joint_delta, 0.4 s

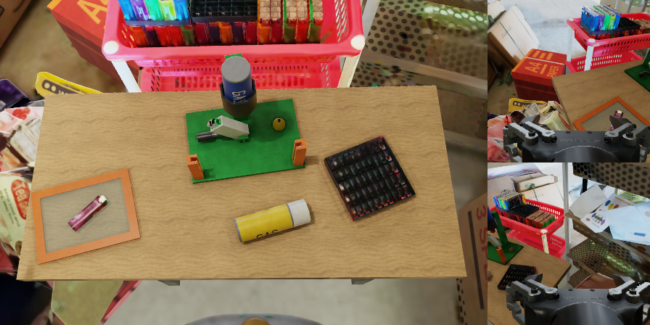R joints -140 31 138 89 48 -35 -82, 302 -566 876, 71 42 -57, 50 -87 -2, 104. L joints 133 -51 -111 -121 -55 33 48, 291 459 705, 74 -30 -60, -35 -94 3, 104. Camera 136 -29 1364, 34 4 -94, -1 -100 -4

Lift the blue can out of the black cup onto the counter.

L489490549459464454446471
